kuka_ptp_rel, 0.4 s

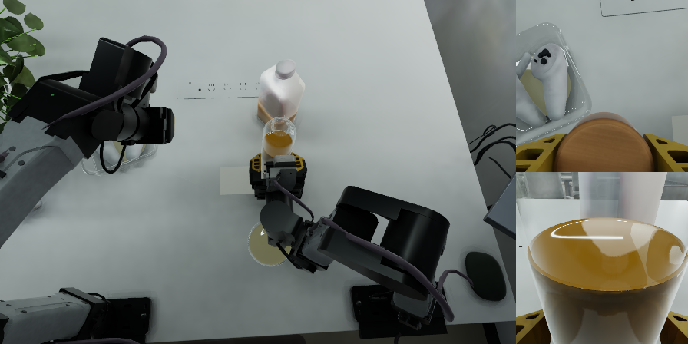R joints 59 119 30 76 59 9, 311 -65 71, 99 -1 -12, -1 -100 2, 65. L joints -24 89 78 -55 -9 -17, 345 184 183, 45 -2 -90, -8 -100 -2, 49. Camera 47 5 719, 34 -4 -94, -5 -100 3

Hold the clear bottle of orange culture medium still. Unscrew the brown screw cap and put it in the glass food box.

R: GRIP(59.5)
L: PTP_REL {A1 8.71, A2 -4.47, A3 -12.24, A4 10.87, A5 -3.68, A6 -4.42}
L: GRIP(42.1)
